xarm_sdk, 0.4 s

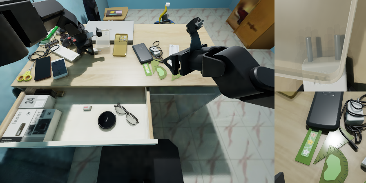R 519 -110 153, 71 41 -57, 50 -87 0, 70. L 727 294 15, 15 -15 -98, -95 -28 -11, 33. Base. Camera 220 26 423, 50 0 -87, 1 -100 0
right.set_servo_cartesian([519.1, -109.9, 153.0, 179.7, -55.5, 30.4])
right.set_gripper_position(598)
left.set_servo_cartesian([727.0, 293.6, 15.0, -173.7, -10.7, -74.7])
left.set_gripper_position(285)
base.move(0.0, 0.0, 0.0)

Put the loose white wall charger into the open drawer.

right.set_servo_cartesian([518.9, -109.8, 152.8, 179.7, -55.5, 30.3])
right.set_gripper_position(611)
left.set_servo_cartesian([726.2, 292.0, 15.3, -173.1, -9.6, -74.5])
left.set_gripper_position(124)
